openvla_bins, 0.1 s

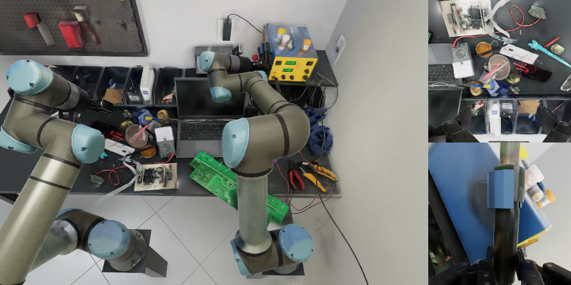R 235 -334 1083, 87 -8 49, 49 0 -87, 28. L -399 -108 817, -2 9 100, -100 -3 -1, 87. Camera 1046, 1 -55 -84

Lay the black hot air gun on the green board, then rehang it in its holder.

128 125 127 125 128 128 0 128 128 128 128 128 128 254
